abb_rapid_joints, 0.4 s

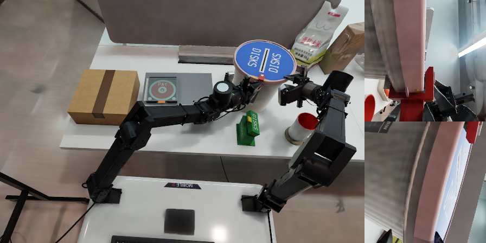R joints -29 87 72 -26 -53 -127, 412 -374 251, 77 48 -41, 34 24 91, 31. L joints -59 132 105 29 -1 -87, 383 -266 255, 56 -83 2, 0 2 100, 20. Camera -186 -9 864, 54 3 -84, 6 -100 1
T_ROB_R: MoveAbsJ [-28.6,87.0,71.9,-25.7,-53.4,-126.9], vmax, fine, tool0;
T_ROB_R: g_MoveTo 31.0;
T_ROB_L: MoveAbsJ [-58.7,131.7,105.0,28.6,-1.3,-87.0], vmax, fine, tool0;
T_ROB_L: g_MoveTo 19.6;

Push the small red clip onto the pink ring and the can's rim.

T_ROB_R: MoveAbsJ [-28.9,86.8,75.4,-30.6,-53.1,-127.0], vmax, fine, tool0;
T_ROB_R: g_MoveTo 57.7;
T_ROB_L: MoveAbsJ [-58.6,131.6,104.6,28.9,-1.0,-87.0], vmax, fine, tool0;
T_ROB_L: g_MoveTo 35.5;
